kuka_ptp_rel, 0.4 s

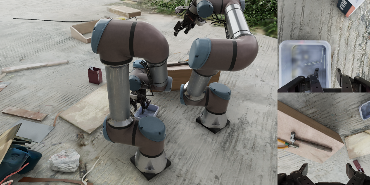R joints 44 -126 111 -94 -69 -40, 377 -303 419, 47 3 -88, 2 100 4, 88. L joints 39 -92 142 -140 -90 12, 315 60 39, 1 0 -100, 89 46 0, 44. Camera -504 709 845, 66 -52 -54, -61 -79 1

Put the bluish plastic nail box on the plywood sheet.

R: PTP_REL {A1 0.07, A2 0.31, A3 0.05, A4 -0.16, A5 -0.04, A6 -0.30}
R: GRIP(85.0)
L: PTP_REL {A1 -0.05, A2 0.03, A3 0.01, A4 -0.03, A5 0.01, A6 -0.02}
L: GRIP(40.2)
